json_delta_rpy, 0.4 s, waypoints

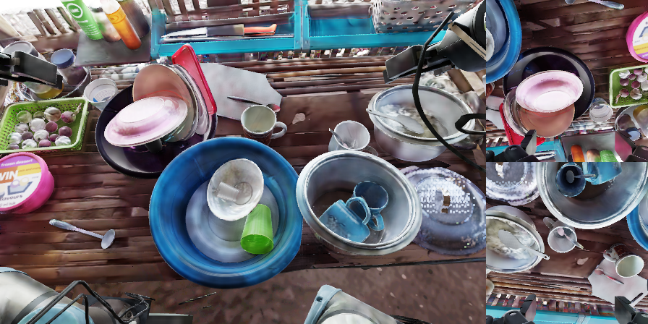R 452 -263 387, 42 16 -89, -28 96 4, 87. L 377 359 415, 46 0 -89, 2 100 1, 88. Camera 66 -17 768, 46 6 -89, 8 -100 -3

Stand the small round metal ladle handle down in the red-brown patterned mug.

{"right": {"position": {"x": 45.8, "y": 192.5, "z": -61.2}, "rotation": {"roll": -1.1, "pitch": 0.8, "yaw": 20.8}}}
